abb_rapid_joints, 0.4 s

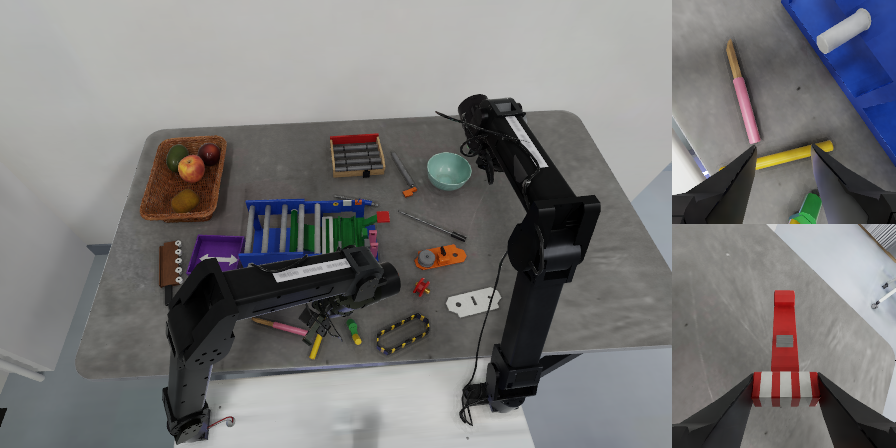R joints 0 112 110 -75 42 43, 411 -418 217, 13 -70 -70, -76 -53 39, 48. L joints -67 112 86 -78 -22 -125, 186 48 90, 26 36 -90, 81 -59 0, 40. Camera -134 23 865, 57 -4 -82, -8 -100 -1
T_ROB_R: MoveAbsJ [0.3,112.5,109.9,-75.2,41.9,43.3], vmax, fine, tool0;
T_ROB_R: g_MoveTo 47.6;
T_ROB_L: MoveAbsJ [-67.0,111.9,86.1,-77.7,-22.4,-124.6], vmax, fine, tool0;
T_ROB_L: g_MoveTo 40.4;

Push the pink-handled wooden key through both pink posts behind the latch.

T_ROB_R: MoveAbsJ [-0.1,110.2,114.1,-82.5,33.1,26.6], vmax, fine, tool0;
T_ROB_R: g_MoveTo 2.7;
T_ROB_L: MoveAbsJ [-71.9,129.2,95.4,-91.0,-24.3,-148.4], vmax, fine, tool0;
T_ROB_L: g_MoveTo 40.3;
